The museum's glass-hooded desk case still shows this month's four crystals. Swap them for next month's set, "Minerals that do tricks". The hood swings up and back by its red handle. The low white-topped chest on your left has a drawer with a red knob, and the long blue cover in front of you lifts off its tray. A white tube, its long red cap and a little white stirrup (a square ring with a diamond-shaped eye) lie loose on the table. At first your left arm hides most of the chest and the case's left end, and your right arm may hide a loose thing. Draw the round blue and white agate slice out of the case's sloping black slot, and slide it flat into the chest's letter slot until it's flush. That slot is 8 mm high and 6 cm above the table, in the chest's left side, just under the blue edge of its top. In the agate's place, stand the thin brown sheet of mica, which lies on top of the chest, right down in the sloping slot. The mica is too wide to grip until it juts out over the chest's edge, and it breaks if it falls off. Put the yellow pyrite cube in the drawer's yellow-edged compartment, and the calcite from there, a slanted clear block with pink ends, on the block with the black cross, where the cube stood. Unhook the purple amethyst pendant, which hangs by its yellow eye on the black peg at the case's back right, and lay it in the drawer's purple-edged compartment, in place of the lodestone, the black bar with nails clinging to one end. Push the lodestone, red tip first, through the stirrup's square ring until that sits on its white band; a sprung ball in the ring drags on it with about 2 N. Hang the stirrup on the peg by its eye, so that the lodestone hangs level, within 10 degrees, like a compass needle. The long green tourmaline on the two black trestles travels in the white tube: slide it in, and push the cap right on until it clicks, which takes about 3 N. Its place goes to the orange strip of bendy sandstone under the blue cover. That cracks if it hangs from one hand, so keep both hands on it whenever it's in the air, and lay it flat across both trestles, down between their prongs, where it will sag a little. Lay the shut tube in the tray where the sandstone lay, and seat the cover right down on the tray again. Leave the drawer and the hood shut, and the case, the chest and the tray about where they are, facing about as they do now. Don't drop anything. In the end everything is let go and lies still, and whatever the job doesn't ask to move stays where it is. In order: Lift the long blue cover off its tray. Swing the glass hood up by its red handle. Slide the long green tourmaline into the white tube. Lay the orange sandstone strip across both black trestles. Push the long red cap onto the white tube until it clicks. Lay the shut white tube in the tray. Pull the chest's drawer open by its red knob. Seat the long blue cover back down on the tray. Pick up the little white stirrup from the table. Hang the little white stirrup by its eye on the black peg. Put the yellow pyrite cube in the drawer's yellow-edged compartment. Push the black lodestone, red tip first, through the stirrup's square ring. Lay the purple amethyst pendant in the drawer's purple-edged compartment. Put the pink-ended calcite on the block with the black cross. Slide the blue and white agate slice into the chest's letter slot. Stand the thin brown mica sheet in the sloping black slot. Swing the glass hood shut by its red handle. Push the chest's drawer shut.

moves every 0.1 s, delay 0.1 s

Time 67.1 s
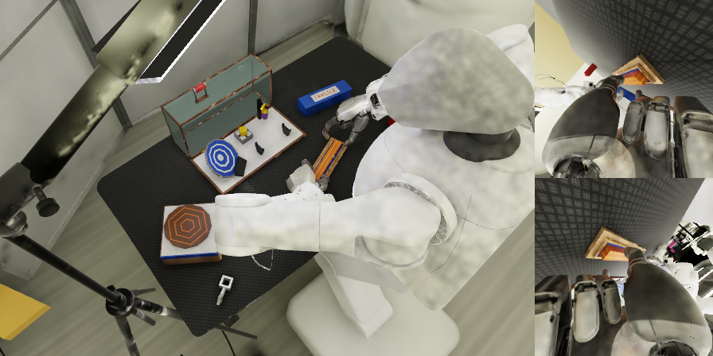C559 R559750440476586456585496447045e662668451 L539751405545576546423508563038e487663324

R500503499 L501503501
R500503500 L500503501e501508492
R500503500 L500503500e501509490
R500503499 L499504499
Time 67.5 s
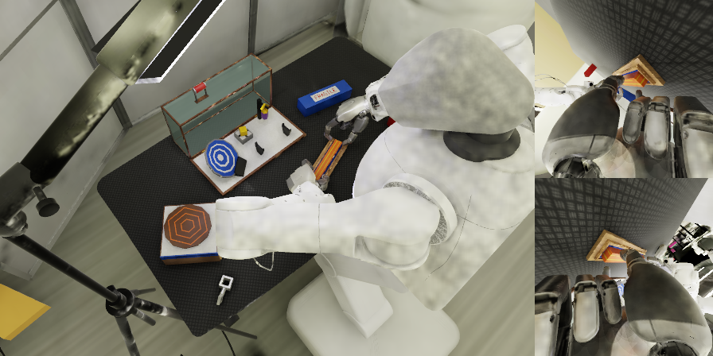C559 R559752441476586456585496447038e661669451 L540752405545576546423508563038e488665323

R500503499 L500503500
R500504500 L500503500
R500504500 L500504500
R500503499 L500504500e502508493
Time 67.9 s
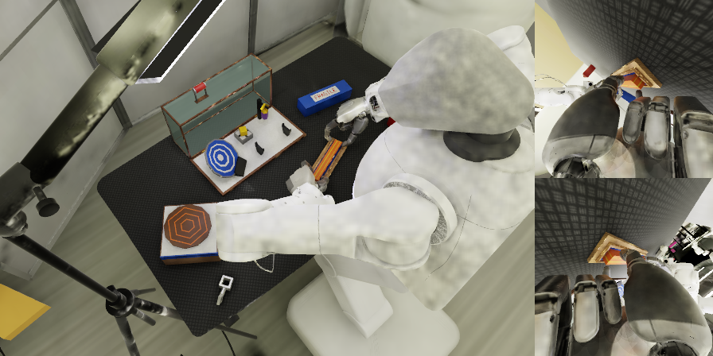C559 R559753441476586456585496447038e661669451 L539753405545576546423508563038e488666322

R500503499 L501503500e502509491
R500504500 L500504499
R500503500 L499503500
hold
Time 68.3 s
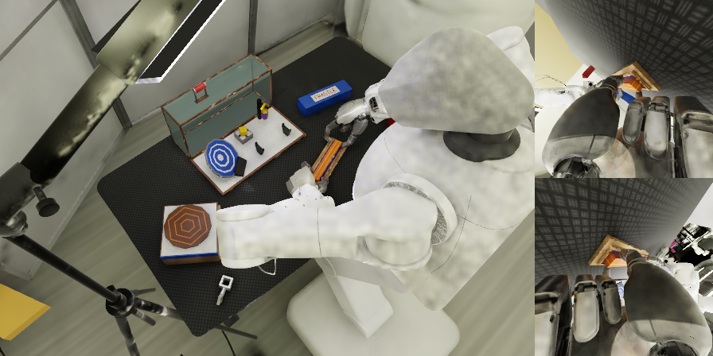C559 R559755441476586456585496447038e660670451 L540755405545576546422508563038e488669320

hold
hold
hold
R500500500501500500461 L501501500500500500461
R500500500501500500461 L501501499500500500461
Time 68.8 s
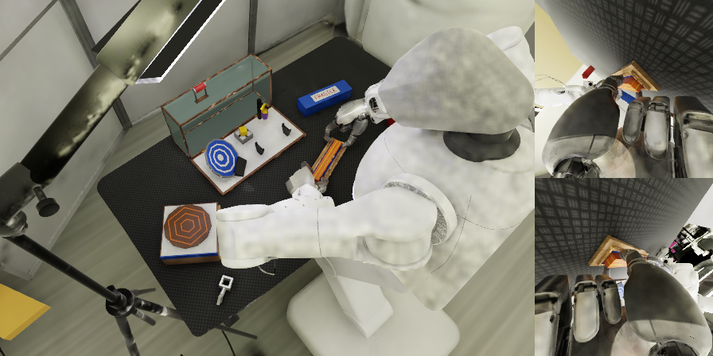C559 R559755440476586456585496447031e660670451 L539755405545576546423508563032e489669320

R500500500500500500479 L500501499500500501477
R500500500500500500479 L500501499500500501477
R500500500500500500479 L500501500500500500477
hold
